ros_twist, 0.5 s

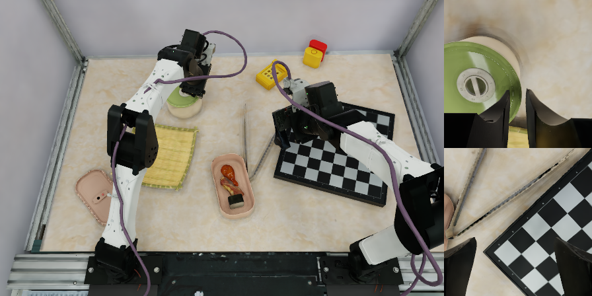R 344 -145 126, 54 39 -75, 47 -88 -11, 86. L 521 124 85, 44 -16 -88, -33 -94 0, 18. Camera -160 15 960, 48 3 -88, 1 -100 -4

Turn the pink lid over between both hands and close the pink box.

right_twist: {linear: {x: 0.000, y: 0.000, z: 0.000}, angular: {x: 0.00, y: 0.00, z: 0.00}}
right_gripper: {position: 0.086}
left_twist: {linear: {x: -0.055, y: 0.103, z: 0.114}, angular: {x: -0.07, y: -0.16, z: 0.20}}
left_gripper: {position: 0.024}
